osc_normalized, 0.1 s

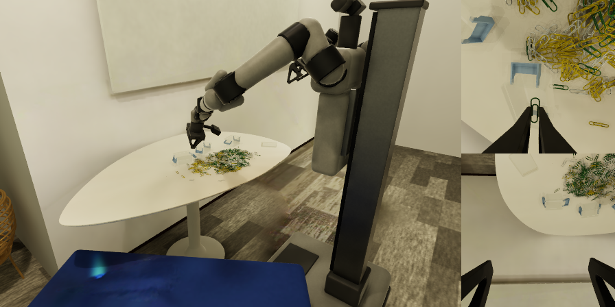R 275 -243 360, 57 1 -82, -3 100 -1, 90. L 558 131 85, 33 -5 -94, -78 54 -30, 7. Camera -319 979 540, 57 -73 -38, -79 -62 0

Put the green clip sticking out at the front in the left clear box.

[0.000, 0.000, 0.000, 0.000, 0.000, 0.000, -0.99, 0.040, 0.013, -0.005, 0.002, -0.012, 0.026, 0.87]
